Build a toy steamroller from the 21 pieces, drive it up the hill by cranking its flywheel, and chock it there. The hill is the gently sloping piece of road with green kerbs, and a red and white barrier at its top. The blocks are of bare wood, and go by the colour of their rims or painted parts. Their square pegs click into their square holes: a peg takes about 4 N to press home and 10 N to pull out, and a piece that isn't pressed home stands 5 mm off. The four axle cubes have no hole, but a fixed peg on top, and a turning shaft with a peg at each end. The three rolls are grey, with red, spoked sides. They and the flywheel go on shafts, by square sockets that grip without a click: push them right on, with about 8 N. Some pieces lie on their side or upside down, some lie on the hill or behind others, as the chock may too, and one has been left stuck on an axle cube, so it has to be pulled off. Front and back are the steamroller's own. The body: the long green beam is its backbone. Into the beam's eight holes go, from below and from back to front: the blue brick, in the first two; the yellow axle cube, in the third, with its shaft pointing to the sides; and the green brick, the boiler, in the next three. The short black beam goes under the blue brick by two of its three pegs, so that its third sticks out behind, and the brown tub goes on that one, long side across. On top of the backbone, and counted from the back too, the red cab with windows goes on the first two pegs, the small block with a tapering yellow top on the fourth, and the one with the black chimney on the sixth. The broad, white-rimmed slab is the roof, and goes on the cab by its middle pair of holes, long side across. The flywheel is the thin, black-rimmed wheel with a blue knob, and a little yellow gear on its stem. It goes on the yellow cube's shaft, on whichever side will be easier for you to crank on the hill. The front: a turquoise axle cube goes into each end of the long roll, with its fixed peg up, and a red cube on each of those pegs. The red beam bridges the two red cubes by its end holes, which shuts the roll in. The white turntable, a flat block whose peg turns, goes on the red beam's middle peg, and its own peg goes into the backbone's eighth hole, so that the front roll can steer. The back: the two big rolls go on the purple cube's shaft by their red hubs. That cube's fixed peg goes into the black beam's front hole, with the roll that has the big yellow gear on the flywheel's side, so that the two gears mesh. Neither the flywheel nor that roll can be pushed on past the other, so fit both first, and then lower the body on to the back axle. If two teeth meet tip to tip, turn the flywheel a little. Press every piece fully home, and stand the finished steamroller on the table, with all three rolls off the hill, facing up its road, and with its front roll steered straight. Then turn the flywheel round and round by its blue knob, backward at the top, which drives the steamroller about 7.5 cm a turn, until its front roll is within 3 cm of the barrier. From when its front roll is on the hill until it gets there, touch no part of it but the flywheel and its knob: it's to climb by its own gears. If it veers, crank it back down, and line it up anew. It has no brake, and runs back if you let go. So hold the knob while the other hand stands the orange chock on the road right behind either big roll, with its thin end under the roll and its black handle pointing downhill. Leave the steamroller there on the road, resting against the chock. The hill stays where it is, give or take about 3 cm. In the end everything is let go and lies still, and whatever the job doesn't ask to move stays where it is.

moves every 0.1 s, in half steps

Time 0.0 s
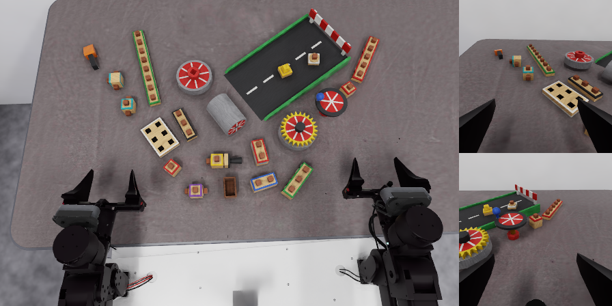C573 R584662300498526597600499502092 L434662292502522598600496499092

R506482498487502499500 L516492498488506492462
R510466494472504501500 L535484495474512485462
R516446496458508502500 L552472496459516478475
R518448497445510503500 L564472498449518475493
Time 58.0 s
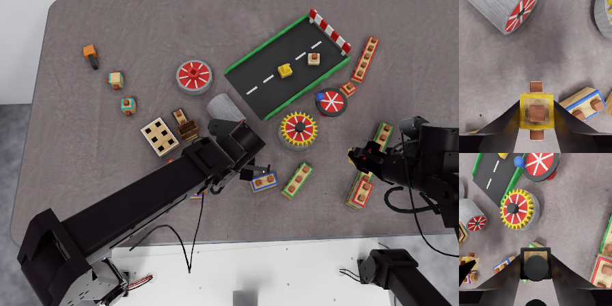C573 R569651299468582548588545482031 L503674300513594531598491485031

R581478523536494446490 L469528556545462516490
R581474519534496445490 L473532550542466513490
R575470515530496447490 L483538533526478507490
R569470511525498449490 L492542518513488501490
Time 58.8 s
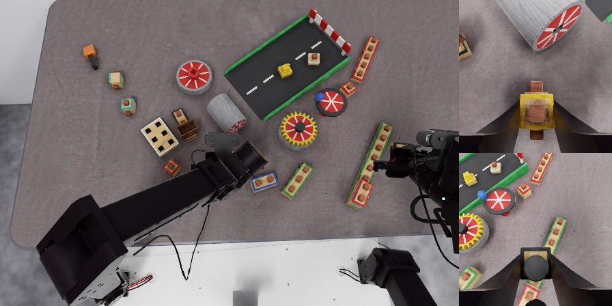C573 R589645300503574567600502493031 L499686307501586551600499501031

R507490508507502495490 L496508506
R506490509506502498490 L496506506
R506492509506502498490 L496502506
R505492507506502498490 L495502504
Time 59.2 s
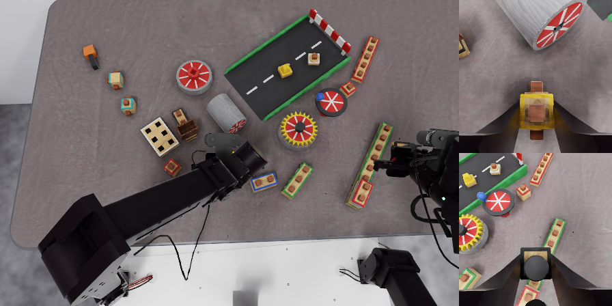C573 R589644301504573568600501493031 L499686307500586551600499501031

R504492505 L493502505
R503496503 L495502504
hold
L499500503500500500514
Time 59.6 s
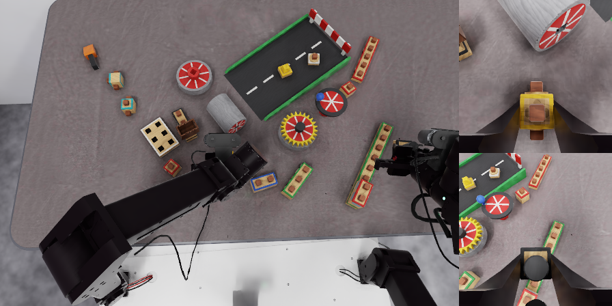C573 R589644301505572569600501492031 L499687307499585552600500502031

L498500501500500500514
L500500500500500500512
hold
hold
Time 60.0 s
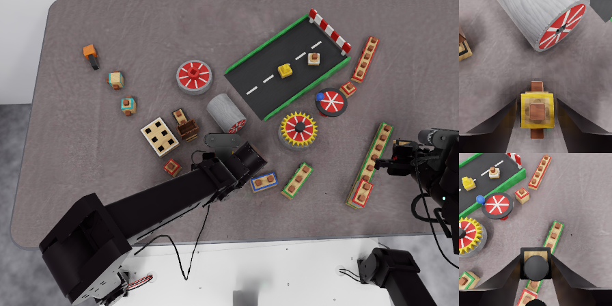C573 R590644301505572569600501492031 L499687307499585552600500502044

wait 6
R509518516494510502490 L500468489
R516536530489520505490 L501438476
R526560543483532507490 L469412493501504497540
R532572547482538509490 L435408511498506496540
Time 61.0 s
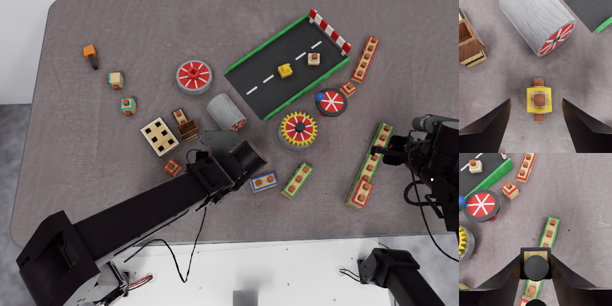C573 R593652307512579561598501480031 L496674306501585553600498501066

R534584547483542507490 L407418525498508496534
R534588540485544506490 L401432523498514496515
R527588530488538503490 L401440516503516497506
R522584523492532501490 L399440513507518497500
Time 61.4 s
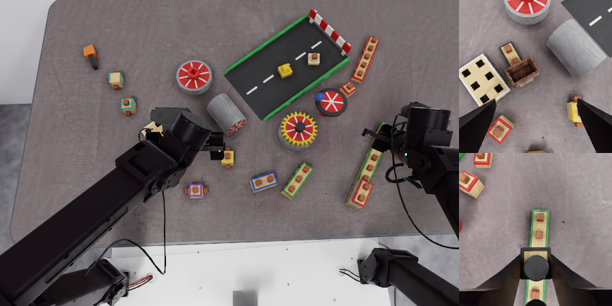C573 R599670314522585547590500457031 L475660312505584555600495498090

R513568512497520499490 L400440504511520500500
R506556504502510499490 L402440499515522500500
R503530501 L412446490517520504500
R501510502 L423452486519520505500
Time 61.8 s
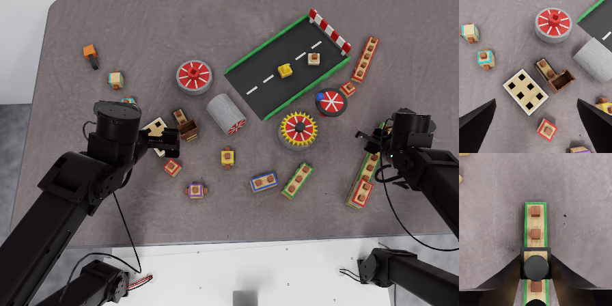C573 R600679315525585545588500452031 L455649311509578562599497490091

L445462486517518504500
L462470487512514504500
L488482492507510501500
L502494495504508500500
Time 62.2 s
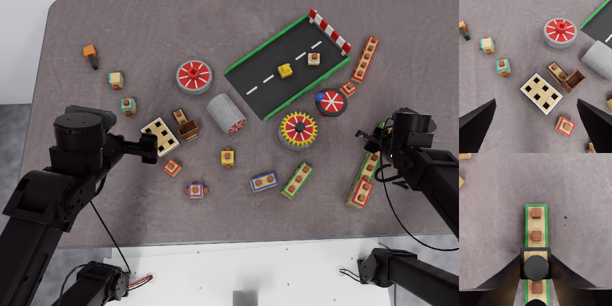C573 R600679315525585546587500451031 L447645309510574567599501485091

L507498497502506499500
L507496501501504497500
L507494501
L507492501503504497500
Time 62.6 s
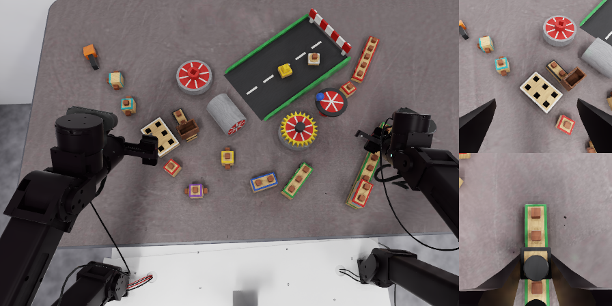C573 R600679315526585546587500451031 L448645309510574567599501484091

L507492501
L503494503
hold
hold
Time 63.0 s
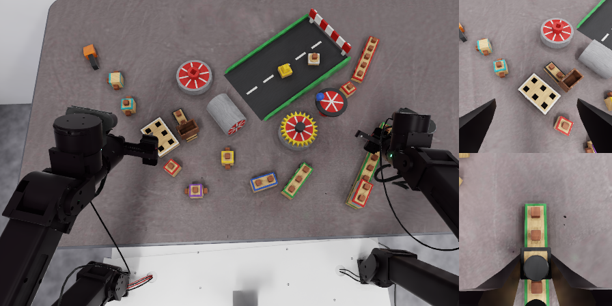C573 R600679315526585545587500451031 L448644309512573567598500483091

hold
hold
R502506499502500499490
R503510501503500497490
R503514501505498496490
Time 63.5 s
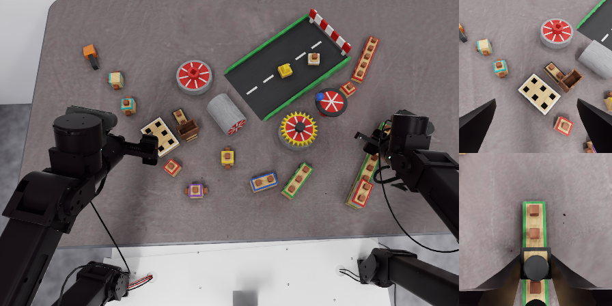C573 R600681315526585546587499451031 L448644309512573567598500483091

R502508504506498498490
R500504504
R500502506
R502506504
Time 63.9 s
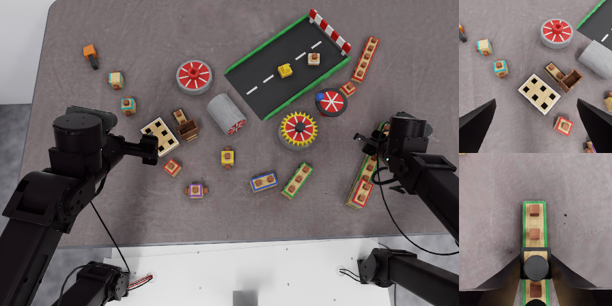C573 R600682315527584547587500451031 L448644309512573567598500483091

R501506502
R501506502
hold
hold
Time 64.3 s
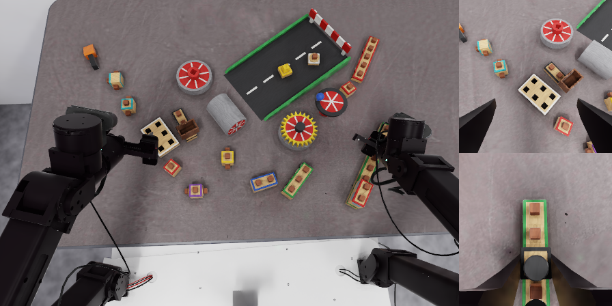C573 R600683315527584547587500451031 L448644309512573567598500483091

hold
hold
R498506496
R499512492497500499490
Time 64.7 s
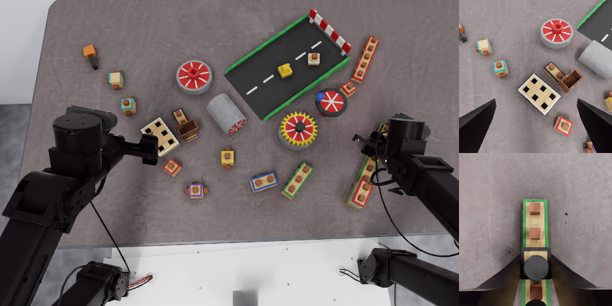C573 R600684315527584548587500451031 L448644309512573567598500483091

R497518488494498500490
R496524484490498502490
R494524481490498502490
R495526476488498503490
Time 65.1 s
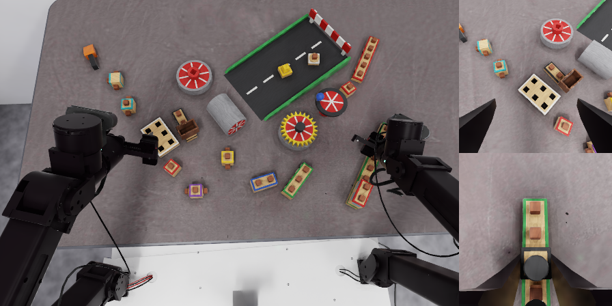C573 R600684315527584548587499451031 L448644309512573567598500483091

R494522479489498505490
R494522481489498505490
R495514489494500502490
R498504496498500501490
R500502500500500500490
R499502503500500500490
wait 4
R498506494498498501490
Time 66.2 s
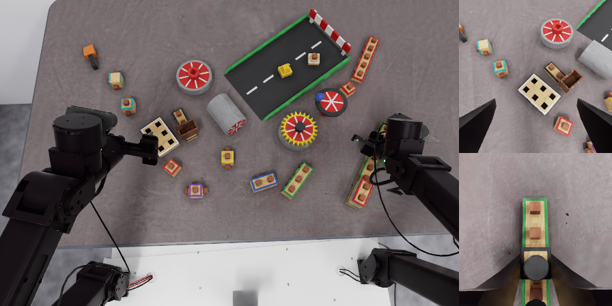C573 R600684315527584548587499451031 L448644309512573567598500483091

R497510488494498502490
R495516483493498503490
R494524474489498505490
R493526473487498505490
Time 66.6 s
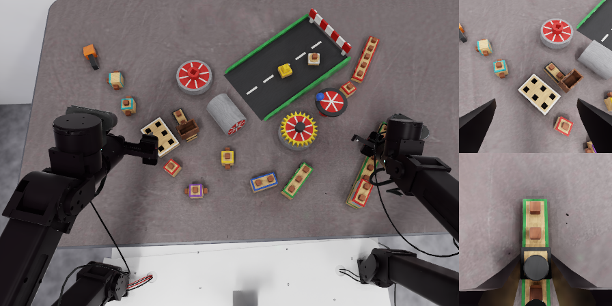C573 R600684315528583548587499451031 L448644309512573567598500483091

R492528469483498505490
R494528468483498505490
R494528470484498504490
R495516483493500503490
